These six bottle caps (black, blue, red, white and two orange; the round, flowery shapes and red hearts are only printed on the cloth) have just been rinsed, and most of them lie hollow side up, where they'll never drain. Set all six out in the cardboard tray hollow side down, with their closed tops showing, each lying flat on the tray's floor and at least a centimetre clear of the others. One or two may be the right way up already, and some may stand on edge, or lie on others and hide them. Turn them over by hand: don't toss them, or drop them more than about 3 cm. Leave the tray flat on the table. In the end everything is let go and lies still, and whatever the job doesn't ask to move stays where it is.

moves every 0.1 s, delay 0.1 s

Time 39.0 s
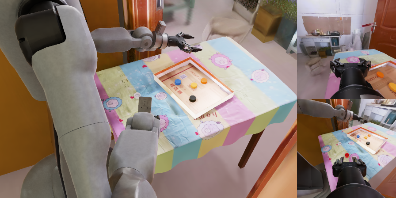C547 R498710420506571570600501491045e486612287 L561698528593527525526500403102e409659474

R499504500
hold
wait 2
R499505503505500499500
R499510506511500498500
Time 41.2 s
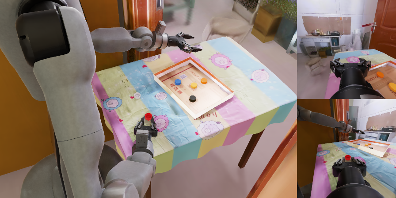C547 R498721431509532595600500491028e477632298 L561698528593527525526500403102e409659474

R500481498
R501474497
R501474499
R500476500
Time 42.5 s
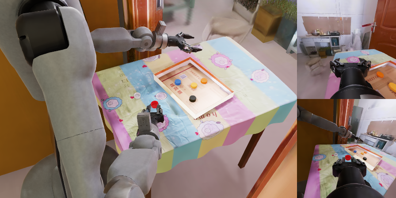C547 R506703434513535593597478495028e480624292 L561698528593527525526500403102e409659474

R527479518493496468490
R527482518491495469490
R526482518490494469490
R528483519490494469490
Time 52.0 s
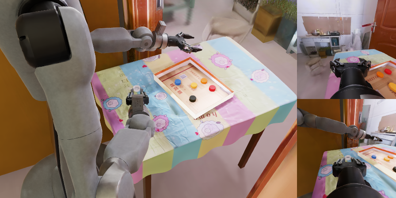C547 R486709461493532594600497509028e473644310 L561698528593527525526500403102e409659474

R529471502499498476490
R531472503498497467490
R529477502496497466490
R525479503496496467490
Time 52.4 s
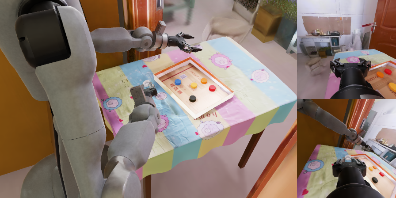C547 R498699461505537593589456513028e478640308 L561698528593527525526500403102e409659474

R527482503495496466490
R528484503493496466490
R528485503492495467490
R529486503491495468490
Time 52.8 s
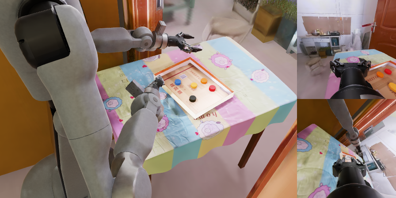C547 R511693462519540590555420524028e484638308 L561698528593527525526500403102e409659474

R530490502489495468490
R529491503488494468490
R530493503487494469490
R531495503486494469490
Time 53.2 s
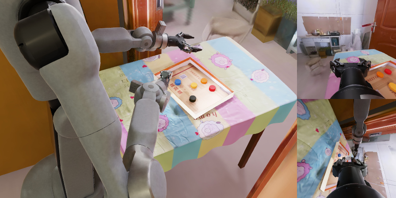C547 R524691462533543584511410542028e493636311 L561698528593527525526500403102e409659474

R531497503485494470490
R531499503484494471490
R532502504482493471490
R532504504481493471490
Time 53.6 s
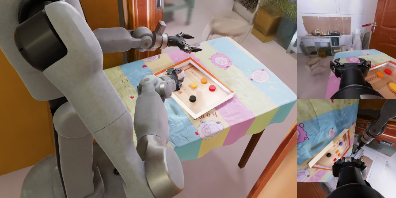C547 R537691463545546577468428562028e502633317 L561698528593527525526500403102e409659474

R531507504481493472490
R529511503480493473490
R529516502478493474490
R528519503477493474490
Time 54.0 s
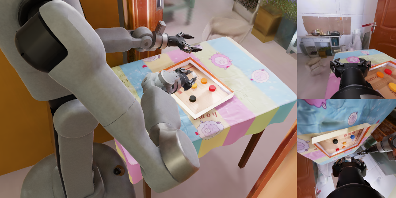C547 R548694464555546570441463572028e509632325 L561698528593527525526500403102e409659474

R528528504481495479490
R527536504485496485490
R522539500491498493490
R516536500497500498490
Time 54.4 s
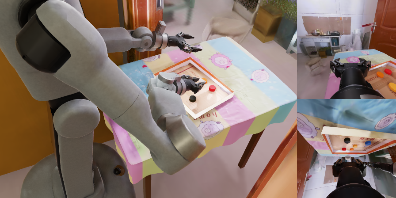C547 R558705465563546563430498571028e514633336 L561698528593527525526500403102e409659474

R509530500
R503527500
R501519500
R500514499
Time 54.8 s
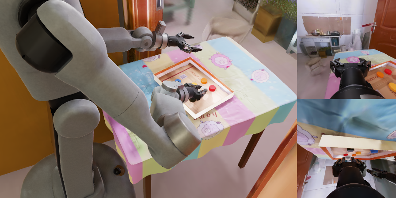C547 R562717466563546562430499572028e512636341 L561698528593527525526500403102e409659474

R500507500500500500518
R499503500500500500518
R499500500500500500514
R499500501500500500505
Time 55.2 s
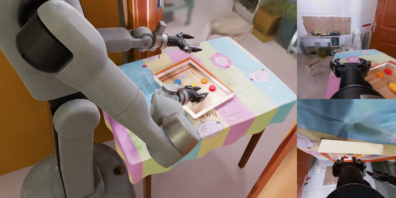C547 R562719465563547562430500572044e512637342 L561698528593527525526500403102e409659474

hold
hold
hold
hold
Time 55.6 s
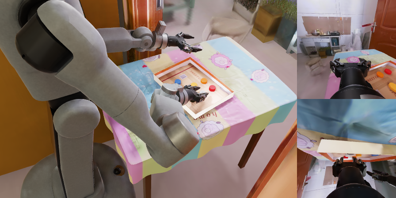C547 R562719466563546562430500572045e512636341 L561698528593527525526500403102e409659474

R498487498
R496474496
R491457492
R485448487
R471454478
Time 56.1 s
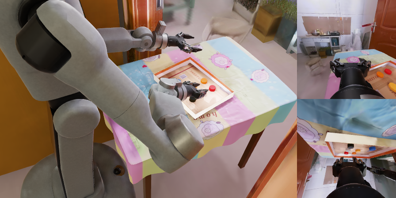C547 R559708462564547561431501572045e513633335 L561698528593527525526500403102e409659474

R461463471
R455482466
R456493467
R462500470
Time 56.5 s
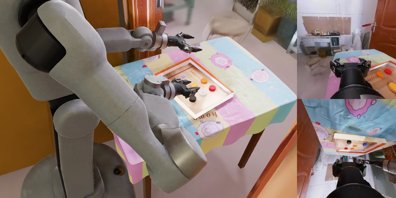C547 R543696448564546562431500572045e511627320 L561698528593527525526500403102e409659474

R466502473
R473502478
R477503481
R488501490
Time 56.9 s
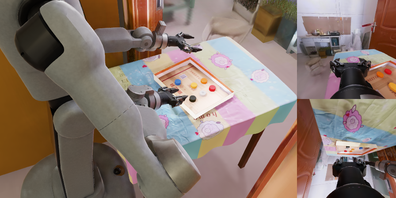C547 R533696439564546562430500572045e507626314 L561698528593527525526500403102e409659474

R495501496
hold
hold
hold
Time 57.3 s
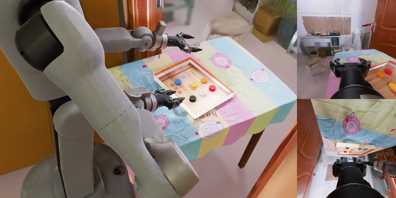C547 R531697438563547562430500572045e506626312 L561698528593527525526500403102e409659474

hold
hold
hold
hold
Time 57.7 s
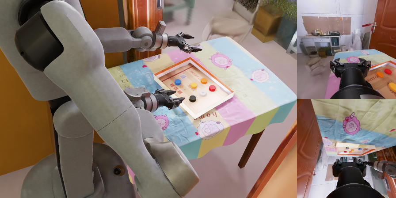C547 R531697438563547562430500572045e506626312 L561698528593527525526500403102e409659474

hold
hold
hold
hold
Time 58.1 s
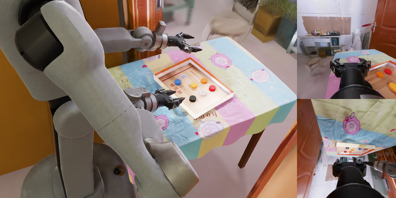C547 R531697437563547562430500572045e506626312 L561698528593527525526500403102e409659474

hold
hold
hold
hold
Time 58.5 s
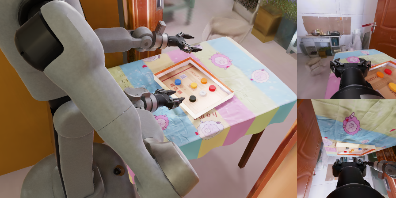C547 R531697437563547562430500572045e506626312 L561698528593527525526500403102e409659474

done
